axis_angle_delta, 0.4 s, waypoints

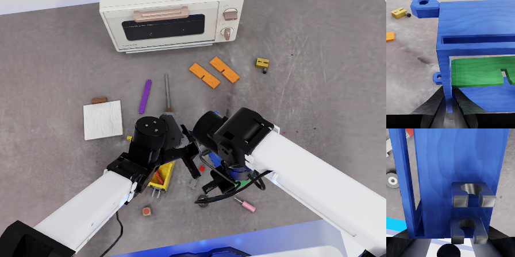R 255 -110 110, -11 -13 -99, 38 -92 8, 37. L 375 -45 73, 31 -81 -50, -93 -36 0, 6. Camera 153 10 764, 34 -4 -94, -14 -99 0

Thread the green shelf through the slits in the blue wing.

right position: 2.0 0.8 -0.2; rotation: 0.31 -0.75 -0.58 2.6; gripper: 2.5
left position: -0.2 -0.2 0.0; rotation: -0.43 -0.04 -0.90 0.5; gripper: 0.0
